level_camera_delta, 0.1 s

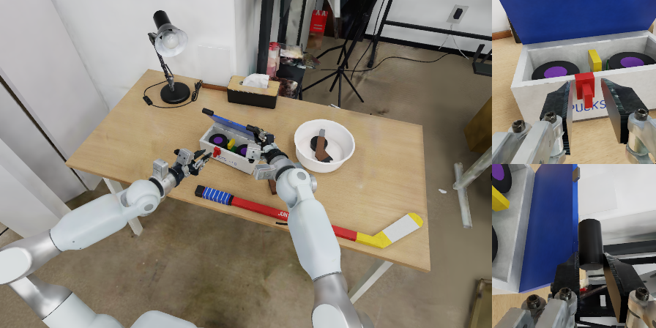R 34 743 716, -33 21 92, 15 -95 27, 20. L -143 827 687, 55 27 79, 82 1 -57, 23. Camera 952, 0 79 61, 100 0 0

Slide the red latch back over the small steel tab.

R489518481501499498480 L505537498501503499501
